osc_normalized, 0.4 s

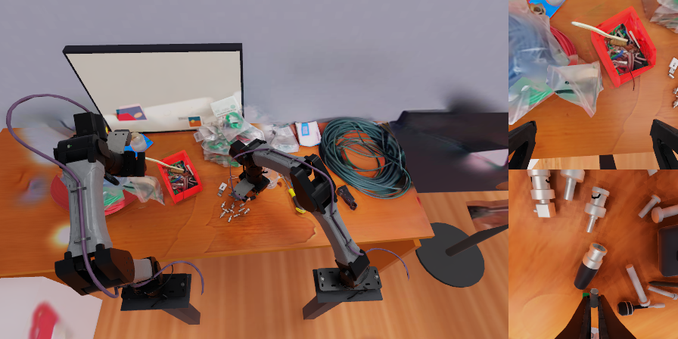R 337 -19 27, -4 -3 -100, 70 71 -5, 5. L 272 359 297, 44 0 -90, 0 -100 0, 90. Camera -199 16 977, 56 -3 -83, -4 -100 1

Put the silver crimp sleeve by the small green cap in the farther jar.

[0.397, -0.186, 0.366, 0.117, -0.202, -0.030, 1.00, 0.000, 0.000, 0.000, 0.000, 0.000, 0.000, -1.00]
